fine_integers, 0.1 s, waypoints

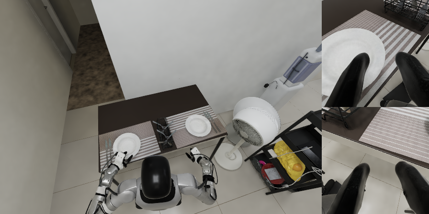R 245 -240 29, 75 44 -50, 54 -84 8, 33. L 232 184 126, 75 -49 -45, -57 -82 -5, 32. Camera -123 -26 1061, 62 -4 -79, -9 -100 -3
24469,-23961,2903,-24251,-7788,-14434,3284,23239,18387,12603,23393,-7714,14659,3227

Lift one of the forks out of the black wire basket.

25916,-24599,5903,-23772,-7831,-14868,3201,24686,17749,13103,23058,-7846,14729,3183
